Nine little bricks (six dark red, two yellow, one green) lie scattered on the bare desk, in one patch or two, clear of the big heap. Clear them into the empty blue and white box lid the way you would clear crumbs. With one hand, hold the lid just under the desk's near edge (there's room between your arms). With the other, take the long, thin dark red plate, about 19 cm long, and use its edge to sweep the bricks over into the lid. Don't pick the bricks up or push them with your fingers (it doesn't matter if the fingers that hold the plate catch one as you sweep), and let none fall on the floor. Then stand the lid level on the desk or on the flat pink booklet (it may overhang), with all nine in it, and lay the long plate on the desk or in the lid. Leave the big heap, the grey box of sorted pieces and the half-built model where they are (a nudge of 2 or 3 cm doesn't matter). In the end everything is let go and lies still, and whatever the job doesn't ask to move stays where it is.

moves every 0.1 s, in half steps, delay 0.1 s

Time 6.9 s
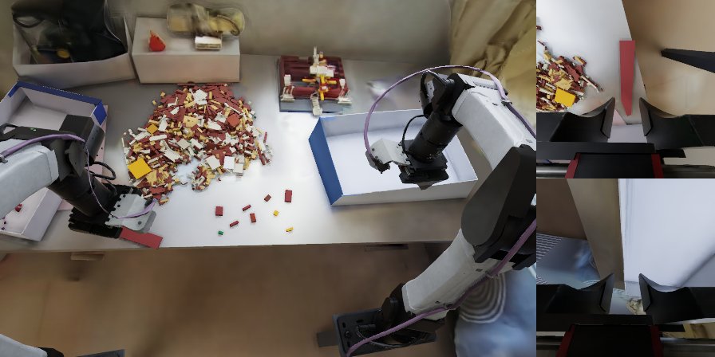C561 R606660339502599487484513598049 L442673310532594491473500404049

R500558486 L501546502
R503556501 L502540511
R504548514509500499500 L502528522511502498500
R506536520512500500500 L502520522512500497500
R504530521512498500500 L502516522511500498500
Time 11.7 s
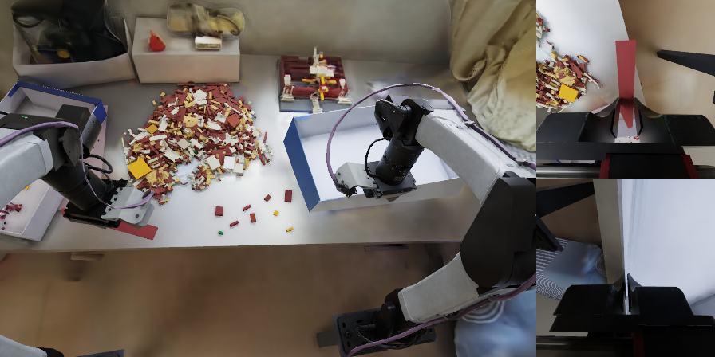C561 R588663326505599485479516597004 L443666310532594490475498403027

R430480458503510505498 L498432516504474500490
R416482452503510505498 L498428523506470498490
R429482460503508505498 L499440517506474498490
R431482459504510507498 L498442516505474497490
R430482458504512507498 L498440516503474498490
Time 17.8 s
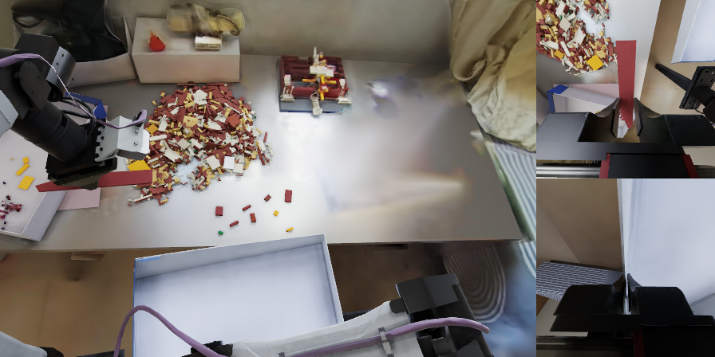C561 R511668237505599489487511599004 L442641319534594505514500401027

R489490490496502505498
R496494493
R497494495
R497494495
R498494497
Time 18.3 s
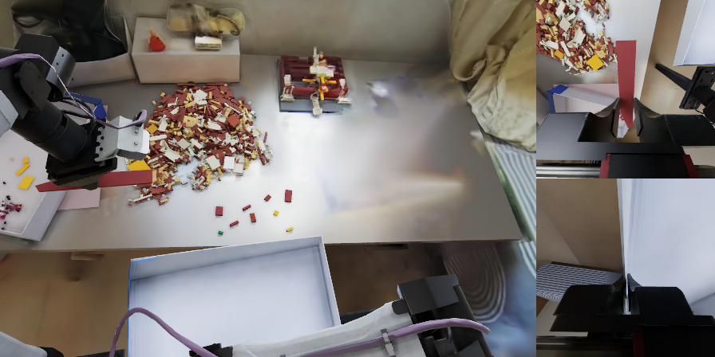C561 R510667236503599489487512598004 L442641319534594505514500401027

R500496496
R500496496
R500496496
R500496496
R500496496
R500496496
R500496496
R499496498
R499496498
R498496501
hold
R498522501 L523510506503498501490
R498550501 L548522514506496501490
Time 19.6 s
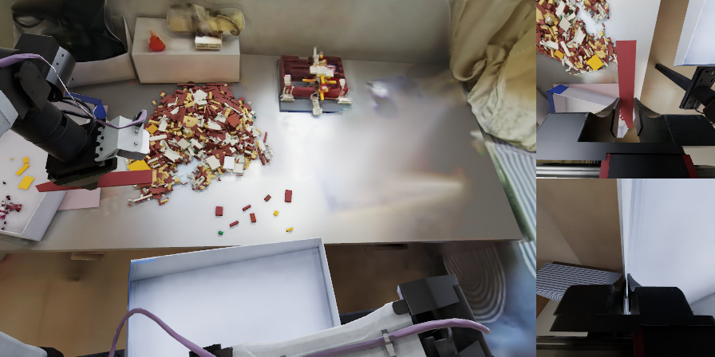C561 R509667236503599488488513598004 L442641319534594505514500401027

R501572502 L570532524508494502490
R509588503 L582544528509492503490
R509590503 L582546535510490505490
R504564502 L552538533510488505490
R501562502 L550540537510486505490
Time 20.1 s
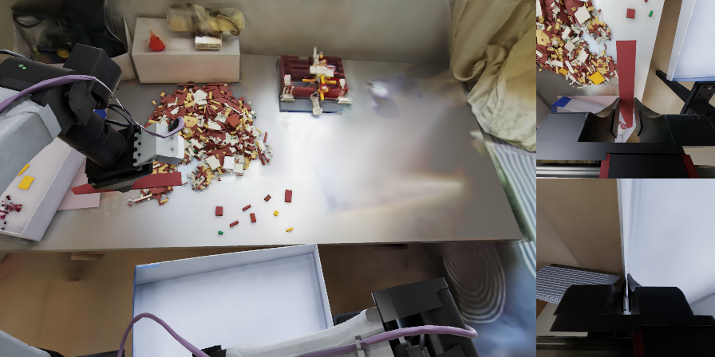C561 R509679236503599488488513598004 L456645321534594507514502401027

R502566503 L554542536512486507490
R508578505 L568548539512486507490
R513568506 L561542532512490507490
R510566505 L558542534513488506490
R508568505 L560540537513486506490
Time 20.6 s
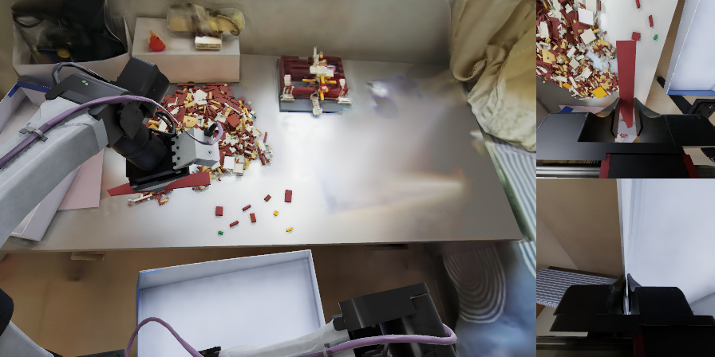C561 R509689236502599487487513598004 L468651324533594511518505402027

R510578505500498500498 L569546541516486506490
R514566507 L561540535513490506490
R519550521501500497498 L561534539517488504490
R520538535 L564530544518486502490
R524536549499502498498 L578532550521486503490
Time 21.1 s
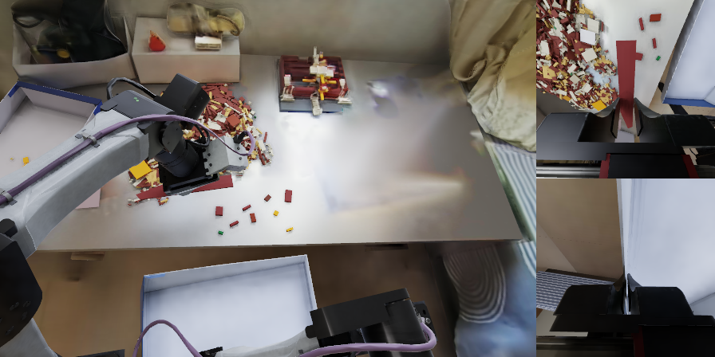C561 R509699236501599487487513598004 L479659327530595514522507403027

R526532547 L568522546520490501490
R526520555501502497498 L569518548522488500490
R526512555502500499498 L571518551522488500490
R533508562502502499498 L584524555523486502490
R527502552 L570520545520490501490
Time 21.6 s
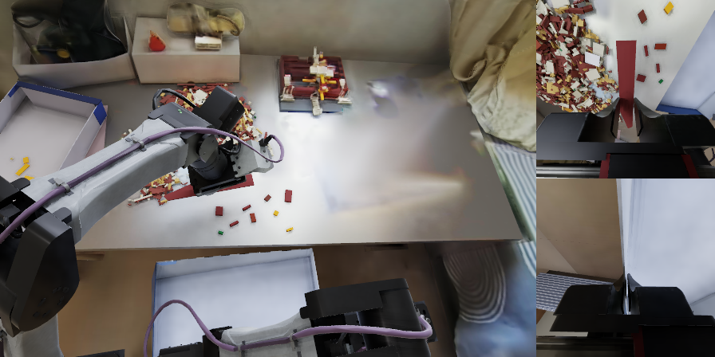C561 R512703243502599487492513599004 L492665331527594518525512404027

R522494552 L569520541519490500490
R518488553500498504498 L570518545519490500490
R519486555 L576516551521490499490
R517488544 L579522544517492501490
R515490526 L571520535514492500490
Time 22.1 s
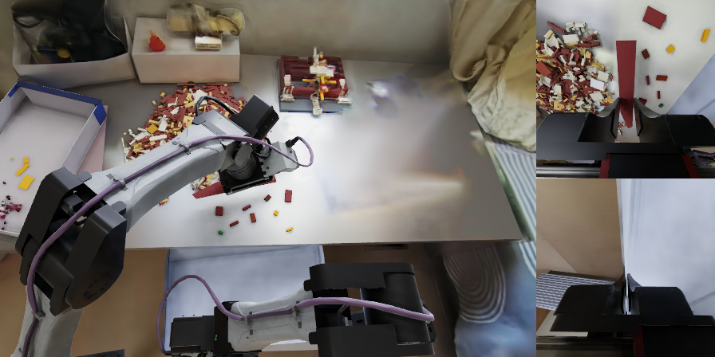C561 R516704252503599487495513599004 L505671336526594523527515405027

R511492514 L561514535514492500490
R512492511 L542510528510492501490
R511492510 L533508521508494502490
R511492510 L528510518508496502490
R511492510 L525510513508496505490
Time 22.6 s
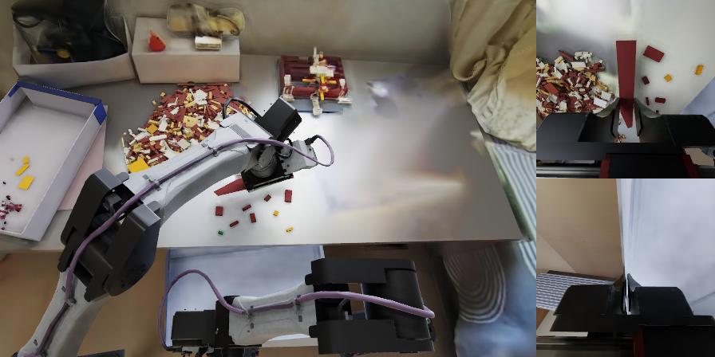C561 R516704253503599487495513599004 L515674341527593526529517406027

R512492511 L525512510508496505490
R512492511 L525510510508496505490
R508492509 L523510509507496503490
R505494508 L522510512507496503490
R507494510 L517508511507496503490
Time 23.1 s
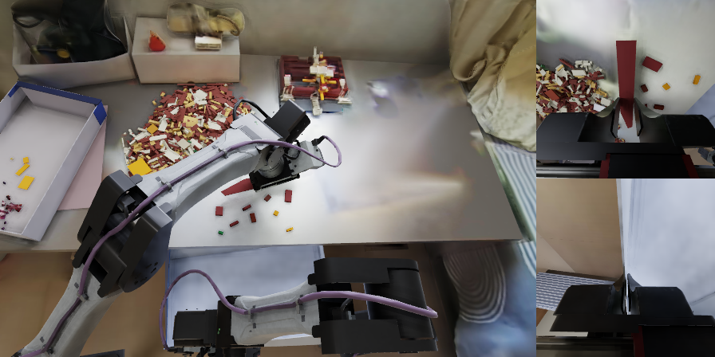C561 R516703253503599487493513599004 L519675341527593526529518406027

R508494509 L513508508507498503490
R507494507 L510506505508498505490
R507494507 L509504506508498505490
R505494508 L509504506507498503490
R507494510 L509504506507498503490
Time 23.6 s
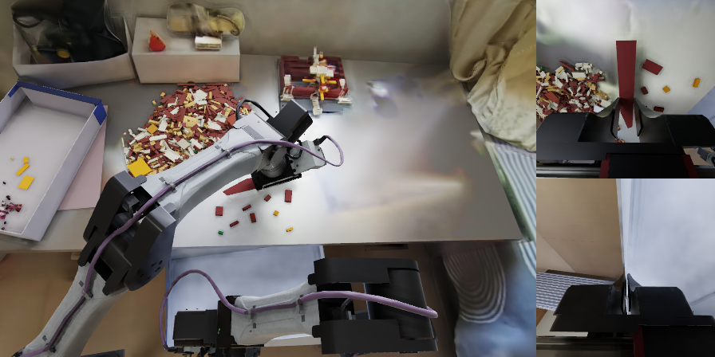C561 R516703253503599487493513599004 L520676342527593526530518406027

R505494508 L509504506507498503490
R505494508 L510504508507498503490
R505494508 L510504508508498502490
R505494508 L510506508508498502490
R507494510 L509506506507498503490
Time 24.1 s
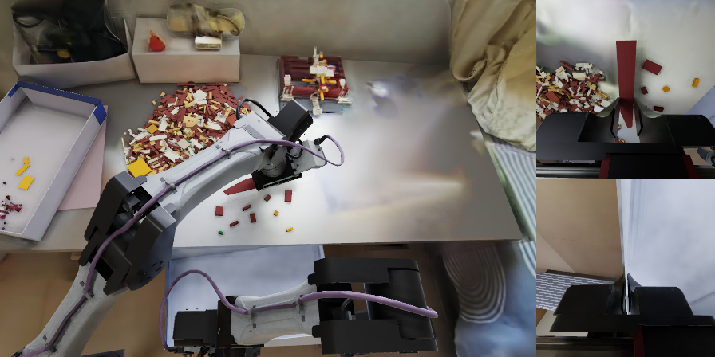C561 R516703253503599487493513599004 L520675342527593526529517406027

R505494508 L509506506507498503490
R504496507 L509506506507498503490
R505498504 L509506506508498502490
R505500504 L510506508508498502490
R505500504 L510506508508498502490
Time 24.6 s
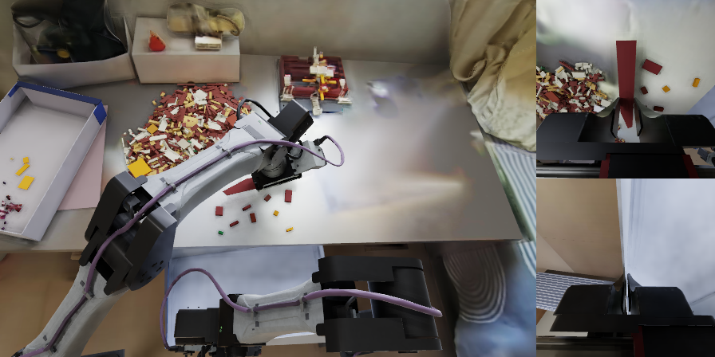C561 R517703254502599487493513599004 L520675342526593526529518406027

R505500504 L508506509508498502490
R505500504 L507506510507496500490
R505500504 L507506510507498500490
R505498504 L508506509507498500490
R505500504 L508506509507498500490
R502498503 L508506509507498500490
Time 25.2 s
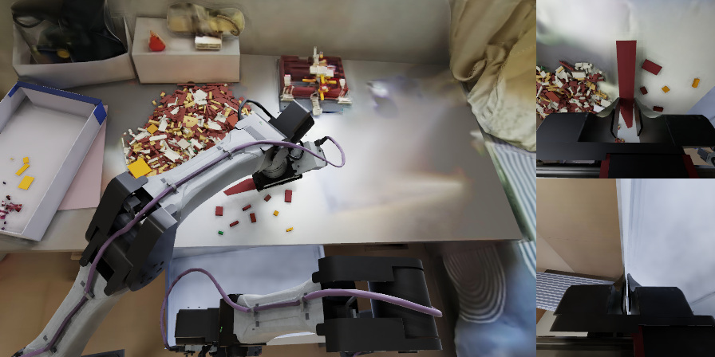C561 R517703254502599487493513599004 L520675341526593526529518406027

L508506509507498500490
L508506509507498500490
L508506509507498500490
L507506507506498501490
L503506505
L501508502
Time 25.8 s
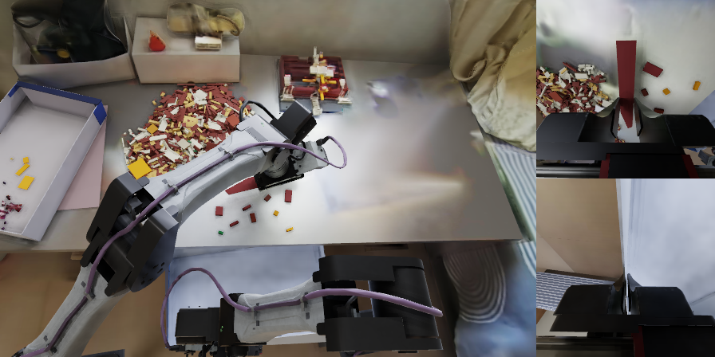C561 R517703254502599487493513599004 L521675342525593528530520407027

L500504504
L500500504
hold
L502498503
L502498503
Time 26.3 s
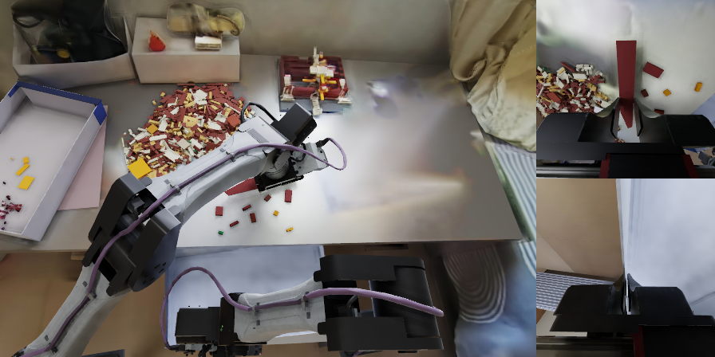C561 R517702254502599487492513599004 L521676342524593528530521407027

L502498503
L502498503
L502498503
L502498503
L502498503
L502514503
L502530503
L501540502
L496550498
L499536487500502500490
L504522476500504500490
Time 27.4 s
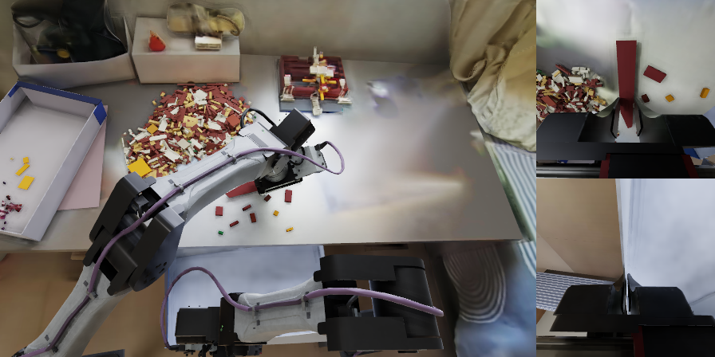C561 R517702254502599487492513599004 L521681343525592529530521407027

L506512465500506500490
L507512452497508499490
L509512440494512499490
L513512427490514499490
L514512419487516499490
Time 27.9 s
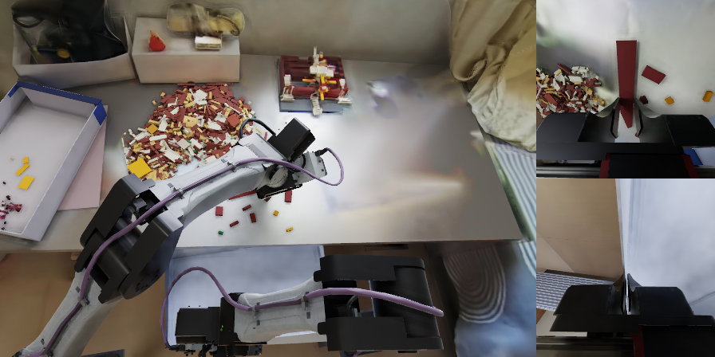C561 R517702254502599487492513599004 L521681341525590535529528408027

L512512416486516500490
L508512414484514501490
L507512412484514501490
L506512413481514500490
L504512411481514500490
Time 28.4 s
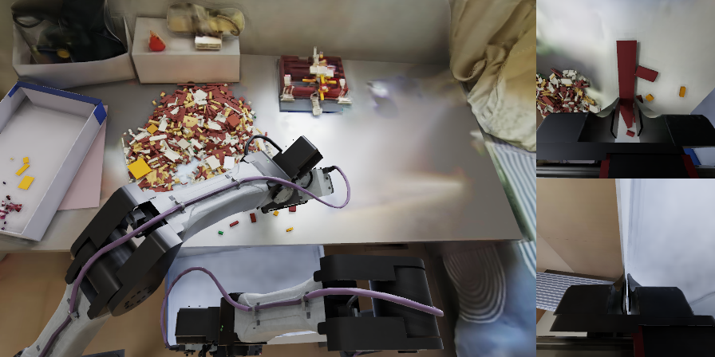C561 R517702254502599487492513599004 L524681333527589535524530407027

L503510412481514500490
L502510411481514500490
L501510409482514502490
L501510409482514502490
L500510412482514502490
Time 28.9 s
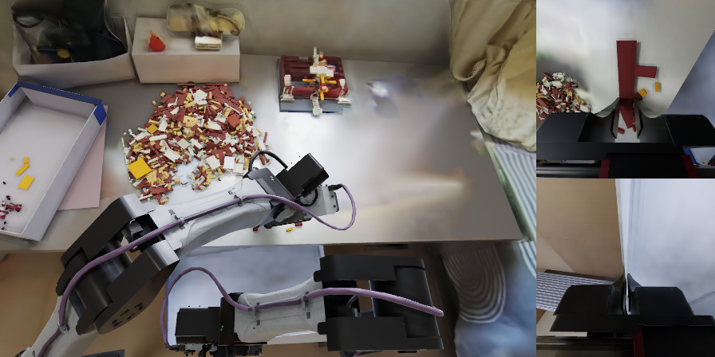C561 R517702254502599487492513599004 L527681325529590534518529406027

L498510413482514502490
L497510414482514502490
L496508412482514502490
L496508412482514502490
L496508412482514502490
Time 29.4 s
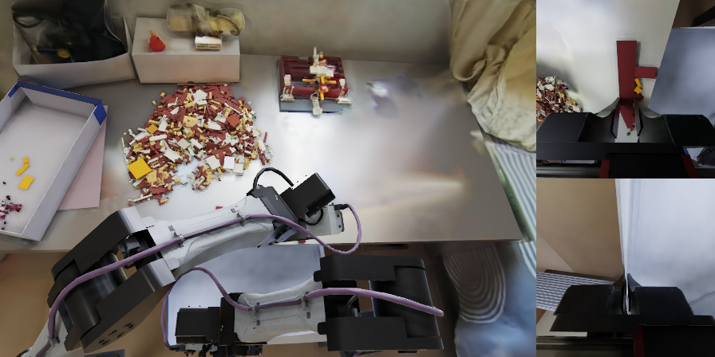C561 R517702254502599487493513599004 L529681316531590532513529405027

L495504415482512502490
L494498418482512502490
L491480427484510501490
L487460437485508503490
L474440479488504500490
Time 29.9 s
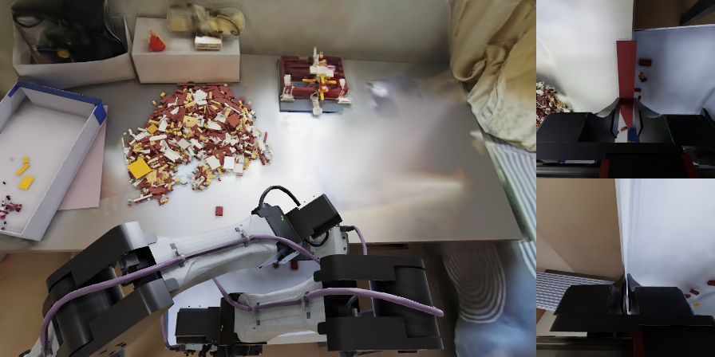C561 R517702254502599487493513599004 L531682306531591527507526404027

L464424521492502498490
L475424528494502494490
L472432552497502492490
L464446559497506492490
L460456567498508494490
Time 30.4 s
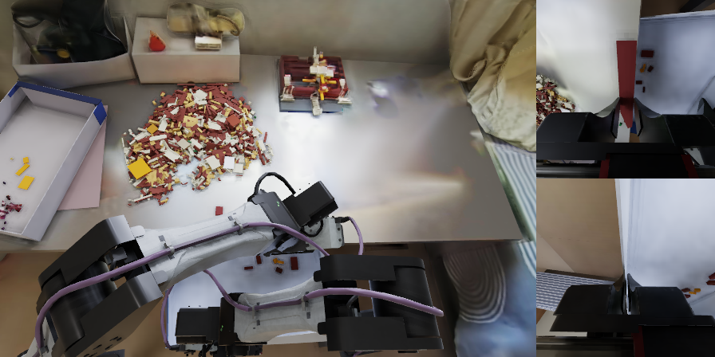C561 R517702254502599487493513599004 L526678309528593524508523403027

L456460576498508494490
L460466578498510494490
L462476574497510495490
L460490571495512496490
L457504566493512500490
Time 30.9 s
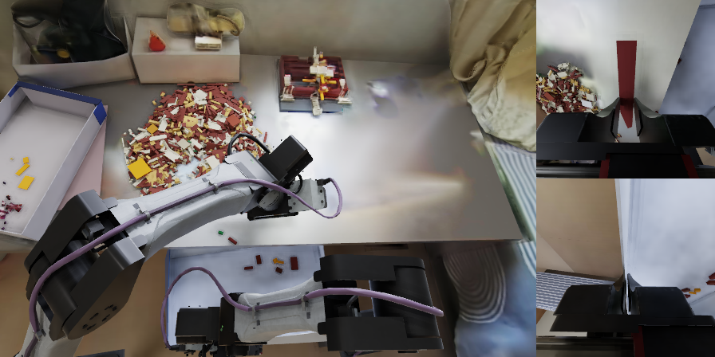C561 R517702254502599487493513599004 L518673326531591526510525404027

L466506546493512500490
L475514531493512500490
L482522516493512497490
L492528505493510497490
L497530502495510496490
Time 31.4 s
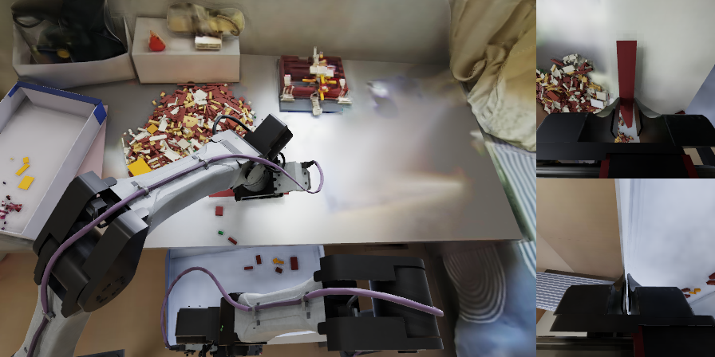C561 R517702254502599487493513599004 L512677336529592525508523403027

L498532501495508496490
L499536498495508496490
L495530484495506496490
L493522471495506496490
L492512458495506496490
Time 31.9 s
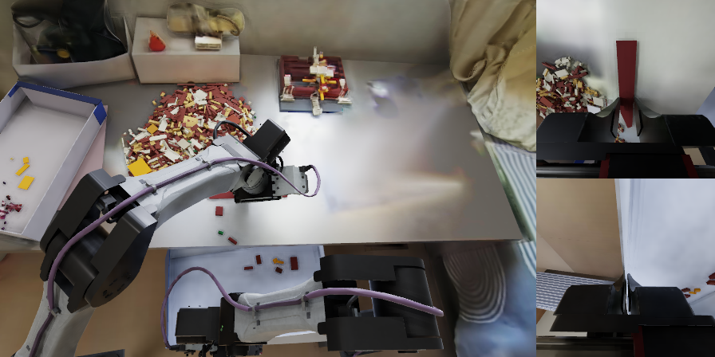C561 R517702254502599487493513599004 L512681337530592525507524403027

L488512445493504497490
L486512435491504501490
L487512425488504503490
L484512417486504504490
L482512414485502503490
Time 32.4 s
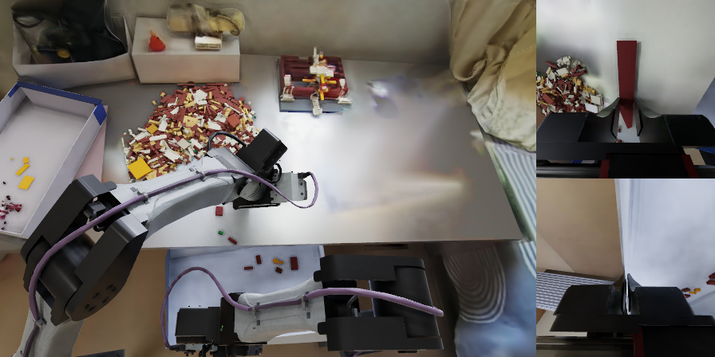C561 R517702254502599487493513599004 L512681333533590529507528404027

L478512412483502504490
L479510413483502504490
L479510416483502504490
L478510414483502504490
L478510414483502504490
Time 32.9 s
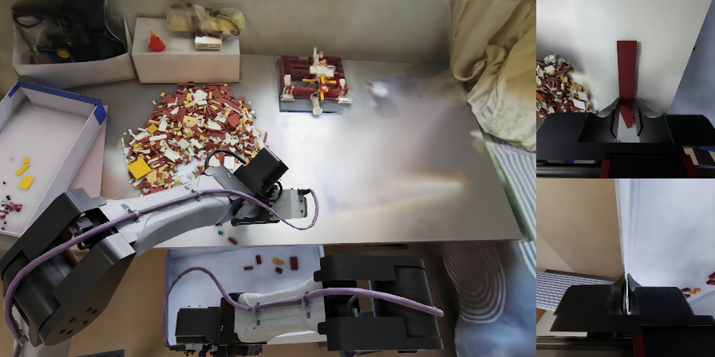C561 R517702254502599487493513599004 L511681324533590529506528404027

L478510414483500504490
L478510414485500503490
L476508415486500504490
L476508415486500504490
L476508418486500504490
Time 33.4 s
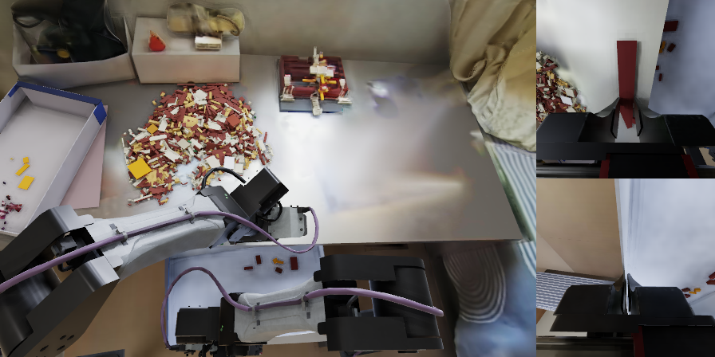C561 R517702254502599487493513599004 L511681314534590528506528404027

L475506421486500504490
L474504424486500504490
L476486430486500504490
L478468436488500503490
L468438461489500502490
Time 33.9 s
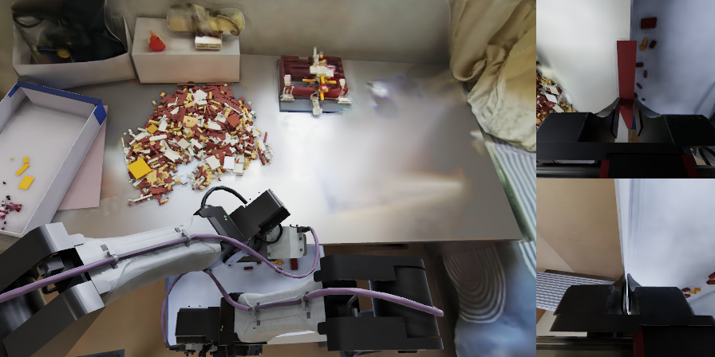C561 R517702254502599487493513599004 L510682304532591525506525403027

L459414484493500500490
L437422498492500498490
L421438506490502495490
L407456510488504496490
L428474496488508496490
